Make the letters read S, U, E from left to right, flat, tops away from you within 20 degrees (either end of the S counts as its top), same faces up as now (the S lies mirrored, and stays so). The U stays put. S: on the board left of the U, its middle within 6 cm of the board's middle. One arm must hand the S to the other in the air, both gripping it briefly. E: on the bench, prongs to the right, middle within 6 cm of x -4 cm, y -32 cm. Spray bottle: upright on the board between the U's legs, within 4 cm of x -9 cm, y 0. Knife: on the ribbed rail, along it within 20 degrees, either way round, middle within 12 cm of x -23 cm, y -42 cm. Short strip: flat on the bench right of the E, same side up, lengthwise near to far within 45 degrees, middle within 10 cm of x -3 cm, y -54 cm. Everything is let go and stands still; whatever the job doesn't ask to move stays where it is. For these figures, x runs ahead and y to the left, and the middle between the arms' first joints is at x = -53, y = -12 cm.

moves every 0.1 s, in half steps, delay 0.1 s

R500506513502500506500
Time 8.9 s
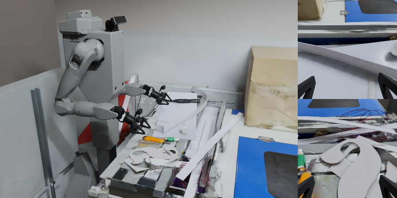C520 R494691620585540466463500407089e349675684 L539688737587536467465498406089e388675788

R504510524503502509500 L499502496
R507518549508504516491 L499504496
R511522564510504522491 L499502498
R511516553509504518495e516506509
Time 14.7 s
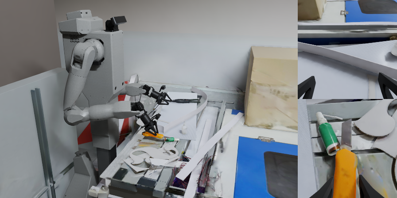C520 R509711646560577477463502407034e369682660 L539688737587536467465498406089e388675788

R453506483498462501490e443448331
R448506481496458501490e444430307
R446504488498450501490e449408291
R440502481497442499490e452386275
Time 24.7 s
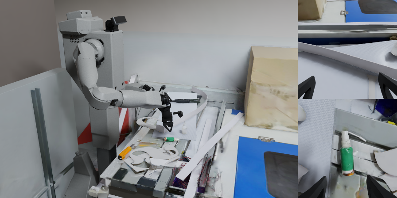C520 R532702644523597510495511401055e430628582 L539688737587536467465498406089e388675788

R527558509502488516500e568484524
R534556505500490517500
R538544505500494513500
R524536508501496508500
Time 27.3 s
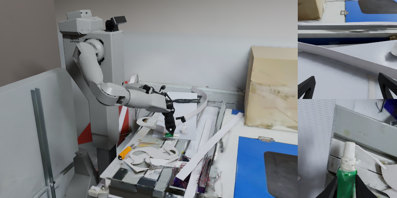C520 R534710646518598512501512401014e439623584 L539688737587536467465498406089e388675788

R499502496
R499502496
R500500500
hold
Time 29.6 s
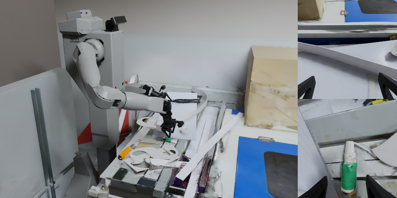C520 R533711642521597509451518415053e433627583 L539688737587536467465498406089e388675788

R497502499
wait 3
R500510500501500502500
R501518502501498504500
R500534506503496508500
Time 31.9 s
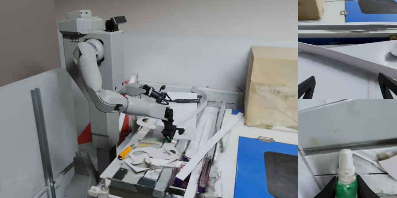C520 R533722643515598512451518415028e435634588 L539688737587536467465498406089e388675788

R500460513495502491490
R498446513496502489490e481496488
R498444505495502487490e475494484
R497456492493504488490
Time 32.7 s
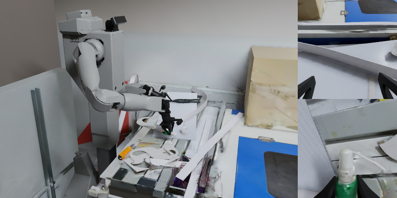C520 R532710646525597507452518414028e431632585 L539688737587536467465498406089e388675788

hold
hold
hold
hold
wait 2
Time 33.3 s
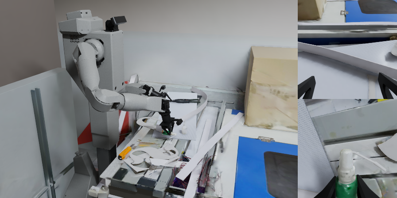C520 R532710646525597506452518414027e431632585 L539688737587536467465498406089e388675788

hold
R497492503498498494490
R494484507498496490490
R484468514497492480490
R478458516494490472490
R469452520495488468490
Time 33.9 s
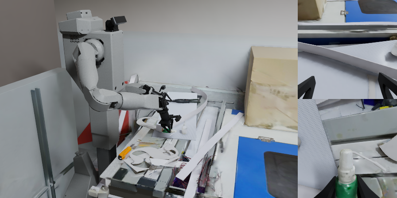C520 R532704647536593504457521412027e427630582 L539688737587536467465498406089e388675788

R467450521494486466490
R468454522492486467490
R469456526492486467490e462480478
R477468542494486466490e475492490
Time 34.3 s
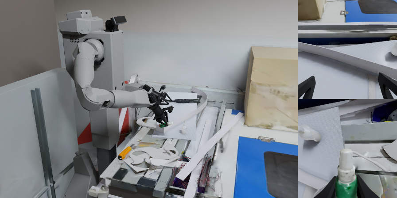C520 R527695652558582504472524407027e418628578 L539688737587536467465498406089e388675788

R485478557494486466490
R494484566493486464490
R493496579496484465490
R489504587497484467490
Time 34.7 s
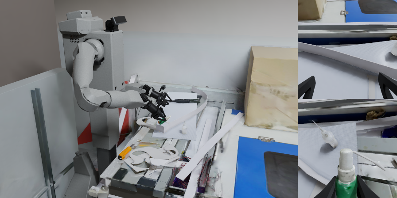C520 R525689660577564505487524404027e415629578 L539688737587536467465498406089e388675788

R490504589495484468490e493564539
R495500585494486466490e488570543
R493502586495486463490e486572548
R485510593497484467490
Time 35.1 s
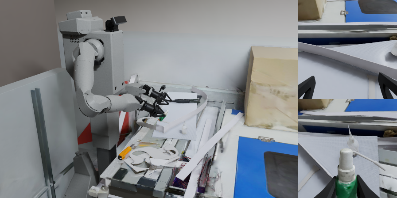C520 R524687676590543511503520402027e414639584 L539688737587536467465498406089e388675788

R487512586495484470490
R496504582494484466490e488564554
R502500580493486464490e482572562
R504516581494488466490e483576570
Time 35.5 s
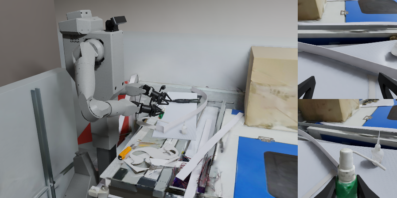C520 R523687691596521520517513402027e414649592 L539688737587536467465498406089e388675788

R497544591496486472490
R496542572498490482490
R509536554498492482490e499544556
R519532546497494480490e496546559
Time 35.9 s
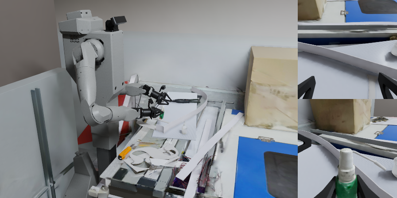C520 R523694705596504527527505404027e413661604 L539688737587536467465498406089e388675788

R513540542499496485490
R500550540500494494490
R499540526
R503530514e489520529
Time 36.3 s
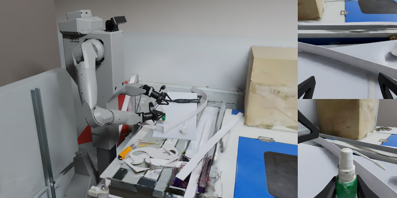C520 R525701711595495530530500405027e413667612 L539688737587536467465498406089e388675788

R505522509499500496490e486518526
R500516506
R495520508
R498516505
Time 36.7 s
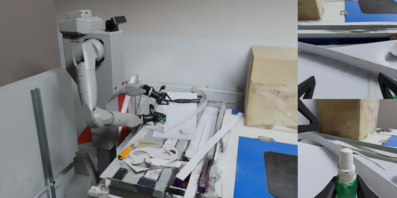C520 R527705711595493530530499405027e412669616 L539688737587536467465498406089e388675788

R500514506
R501514508
R498510507
R498510507e490508512
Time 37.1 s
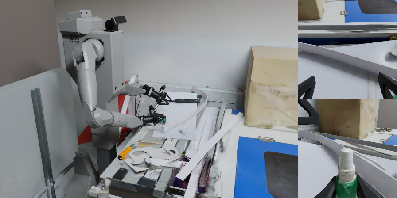C520 R527707711595493530530499405027e412670617 L539688737587536467465498406089e388675788

R498510505e490508512
R498508505
R499504504
R501500504
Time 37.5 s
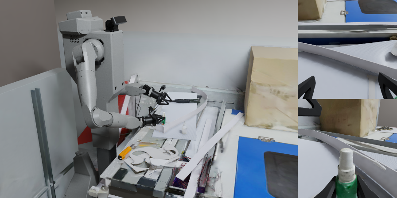C520 R526709712595493530531499405027e411671618 L539688737587536467465498406089e388675788

R502498506
R502498506
R502498506
hold
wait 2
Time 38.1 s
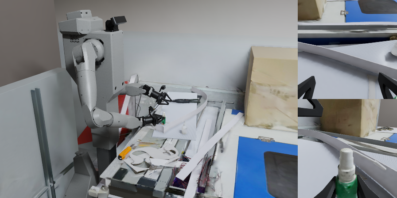C520 R526709713595493531531500405027e411671618 L539688737587536467465498406089e388675788

hold
R500500500500500500536
R500500500500500500536
R500500500500500500531
R500500500500500500510
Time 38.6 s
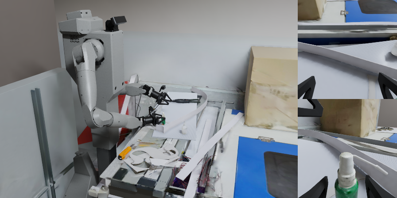C520 R526709713595493531531500405056e411671618 L539688737587536467465498406089e388675788

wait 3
R492498496
R485498495
R472496489
R458494485
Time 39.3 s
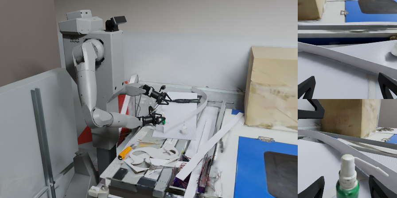C520 R525708713595492531531499405061e410671618 L539688737587536467465498406089e388675788

R452484479
R451472477
R460456483e451488471
R471448485e455490476
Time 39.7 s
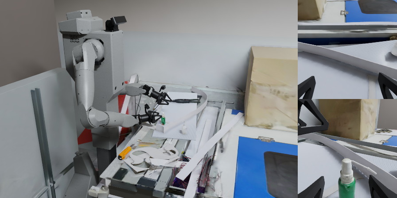C520 R517702710595492531531500405061e405668613 L539688737587536467465498406089e388675788

R478460491
R483472495
R494488496
R498500494
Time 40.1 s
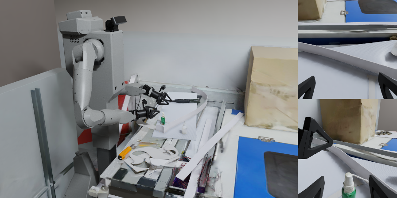C520 R514693710595491531531501405061e400667610 L539688737587536467465498406089e388675788

R498506494
R498506494
R498506494
R499504496
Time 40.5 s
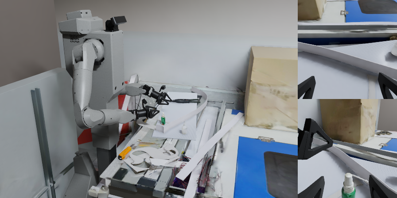C520 R514693709595492531531500405061e399667609 L539688737587536467465498406089e388675788

hold
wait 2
R496498484499500504500
R491496469497498510500
R484496444495498517500
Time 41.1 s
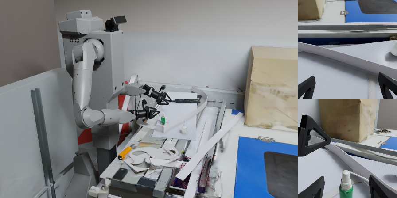C520 R513694707595495531531500405061e398665607 L539688737587536467465498406089e388675788

R483490430494498517500
R485488429493498515500
R484488427493498515500e461452446
R482488428494496519500e458448449
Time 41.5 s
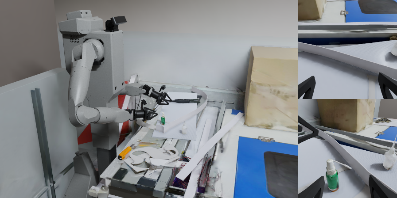C520 R510693695594508533533500405061e393657597 L539688737587536467465498406089e388675788

R477490425494498519500
R481498449494498513500
R485498452496498512500
R490494444497498516500
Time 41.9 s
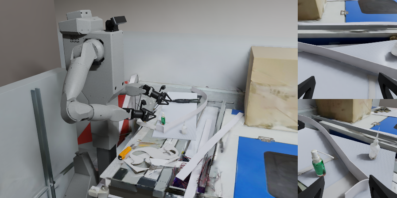C520 R506692682592520533534501406061e386647587 L539688737587536467465498406089e388675788

R487488430497498516500
R495492440495500508500
R496498444496500508500
R496500442500498513500
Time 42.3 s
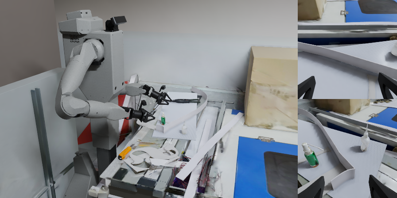C520 R504690671590529534534502406061e383638581 L539688737587536467465498406089e388675788

R494502426499498515500
R501498438496502508500e475466484
R502496442498500507500e476470487
R491506446502498512500
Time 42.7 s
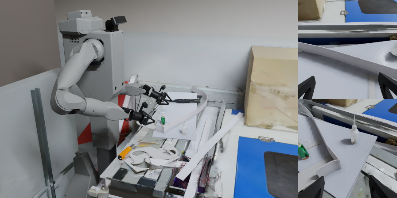C520 R505690659587535534535504406061e379630576 L539688737587536467465498406089e388675788

R484514433502498516500
R491506441497502510500
R500502441498500507505
R501500438500498511505
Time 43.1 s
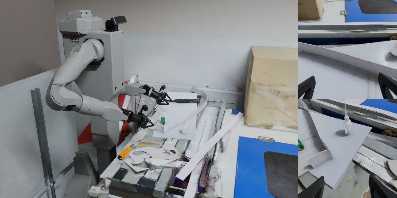C520 R501692649583543535535508407062e375623574 L539688737587536467465498406089e388675788

R498500426500500513500
R501496440498502507500
R500500441498500507500
R496502437500498513500
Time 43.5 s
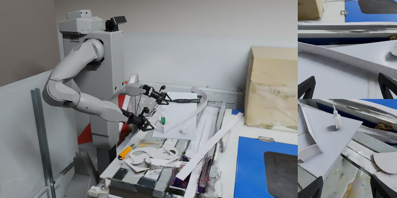C520 R501692637580548536535511407066e373616571 L539688737587536467465498406089e388675788

R496502425499500515500
R502496442498502507500
R503498439498502507500
R497502439502498510500
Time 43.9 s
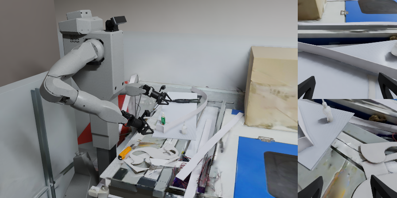C520 R500693625575555536534514407066e371611570 L539688737587536467465498406089e388675788

R497502427500498513500
R499498445498500507500
R503496439496502508500
R498500437500500511500
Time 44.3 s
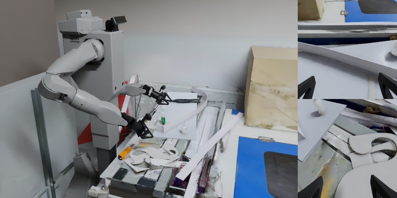C520 R499695614571560537534517407066e370607569 L539688737587536467465498406089e388675788

R498500426500500513500
R503498445500500506500
R501498440499502509505
R498500437500500513505
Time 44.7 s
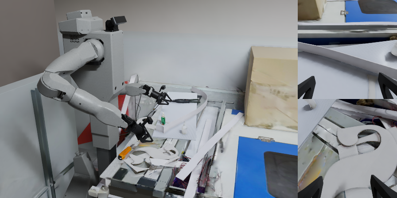C520 R498695603565566538533520408066e370605568 L539688737587536467465498406089e388675788

R499498428500500513500e498502501
R505496443e498504501
R495506444499500509500
R479522442502498516500
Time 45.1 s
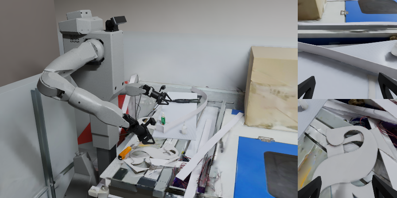C520 R500692592562569538532521408070e370604568 L539688737587536467465498406089e388675788

R488516428502498516500
R502502448499500509500
R507496450498500507500
R503498450501498508500
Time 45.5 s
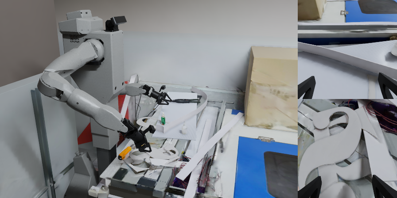C520 R496696579554575538530525408070e371604568 L539688737587536467465498406089e388675788

R503502439501500508500
R503500445498500507500
R507502461500500506500
R511506472502500506500
